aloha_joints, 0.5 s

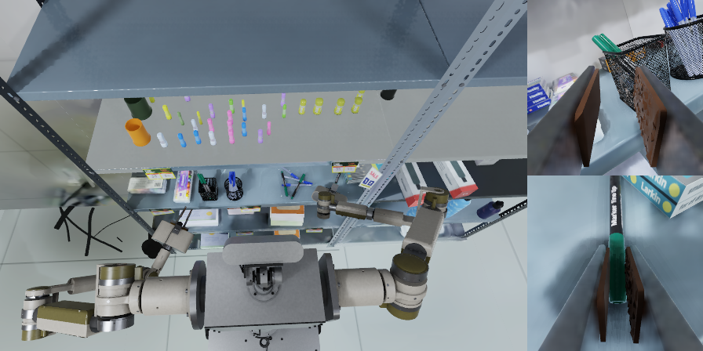R joints -39 52 -101 4 85 107, 517 -361 18, 67 -37 -64, -48 -88 0, 9. L joints 72 27 -98 101 62 -134, 399 315 93, 92 -40 -1, -38 -87 -30, 21. Camera -111 4 1361, 47 -2 -88, -4 -100 0
[1.257, 0.474, -1.708, 1.757, 1.088, -2.338, 0.26, -0.678, 0.913, -1.757, 0.076, 1.476, 1.870, 0.11]

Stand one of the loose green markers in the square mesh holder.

[1.257, 0.476, -1.717, 1.749, 1.083, -2.328, 0.26, -0.660, 0.955, -1.855, 0.048, 1.633, 1.747, 0.00]
